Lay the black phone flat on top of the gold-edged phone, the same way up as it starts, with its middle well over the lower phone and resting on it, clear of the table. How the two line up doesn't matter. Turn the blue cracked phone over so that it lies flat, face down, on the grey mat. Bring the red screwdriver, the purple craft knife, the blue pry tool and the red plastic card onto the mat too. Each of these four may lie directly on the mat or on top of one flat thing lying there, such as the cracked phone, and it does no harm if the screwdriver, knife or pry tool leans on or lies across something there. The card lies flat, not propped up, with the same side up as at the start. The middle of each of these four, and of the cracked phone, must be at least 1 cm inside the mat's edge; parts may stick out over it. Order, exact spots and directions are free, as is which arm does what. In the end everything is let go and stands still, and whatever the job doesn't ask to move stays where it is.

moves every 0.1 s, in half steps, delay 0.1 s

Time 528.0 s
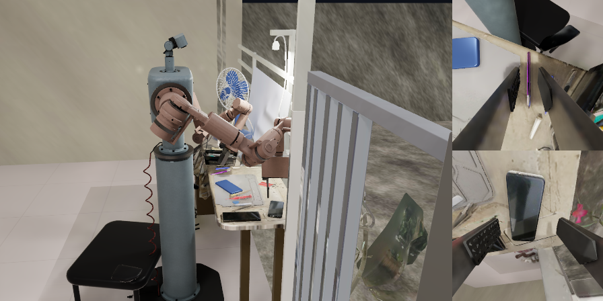C520 R560706653500599484599498485082e526640607 L493707757456587477453500588025e472670792

R497502495500508502500e500500502
hold
hold
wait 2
R499526494e495510495
R492572483e482532483
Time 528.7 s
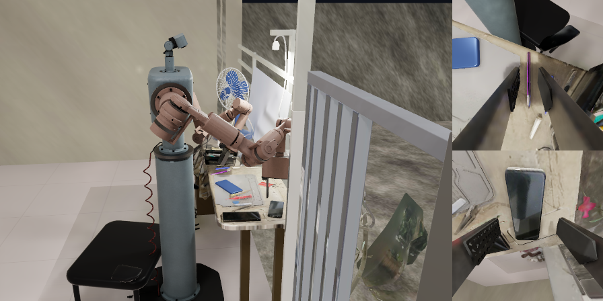C520 R559707652497599484598499479082e525641607 L493707757456587477453500588025e472670792

R487582480e476538481
R490546486e485522490
R497512495
hold
hold
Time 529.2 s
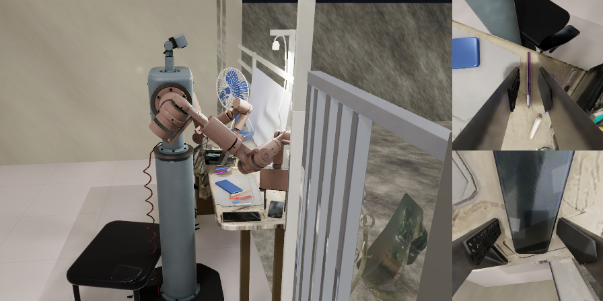C520 R556719649497599483598500479082e522646605 L493707757456587477453500588025e472670792

hold
R500502500
R500504500
R500504498
R500504498
R500506500
R500506500
R500504498
